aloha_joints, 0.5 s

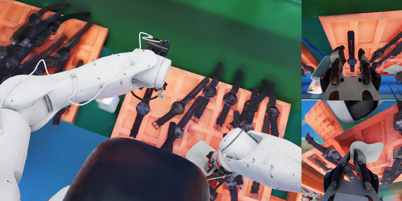R joints 23 -57 -59 -112 -83 -39 -1, 261 -185 46, -19 9 -98, 42 91 0, 9. L joints 27 -72 -16 -76 24 51 -74, 448 84 62, 11 0 -99, -2 -100 -1, 39. Camera 146 -20 1218, 21 7 -97, 33 -94 0
[0.469, -1.251, -0.284, -1.320, 0.417, 0.888, -1.283, 0.32, 0.404, -0.990, -1.036, -1.948, -1.456, -0.688, -0.009, 0.08]

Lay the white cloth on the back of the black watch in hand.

[0.417, -1.229, -0.236, -1.351, 0.351, 0.916, -1.270, 0.33, 0.424, -1.022, -1.069, -1.948, -1.434, -0.652, -0.017, 0.00]
